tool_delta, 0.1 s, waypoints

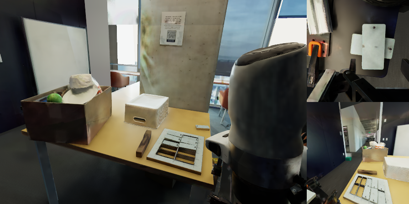R 206 330 178, 19 98 -7, -35 0 -94, 74. Camera 559, 2 32 95, 100 -5 0

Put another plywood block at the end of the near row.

R501501513500500500501
